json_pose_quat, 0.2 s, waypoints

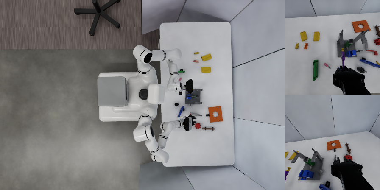R 388 -195 103, 75 7 -66, -2 -99 -12, 20. L 292 46 91, 27 -2 -96, -5 -100 0, 6. Camera -17 -50 2007, 0 3 -100, 100 -2 0
{"right": {"position": [0.388, -0.195, 0.103], "rotation": [0.053, -0.911, 0.032, -0.408], "gripper": 0.020}, "left": {"position": [0.292, 0.046, 0.091], "rotation": [0.005, 0.990, -0.024, 0.138], "gripper": 0.006}}

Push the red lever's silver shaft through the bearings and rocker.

{"right": {"position": [0.377, -0.149, 0.053], "rotation": [-0.031, -0.918, 0.097, -0.384]}, "left": {"rotation": [0.005, 0.990, -0.025, 0.137], "gripper": 0.000}}
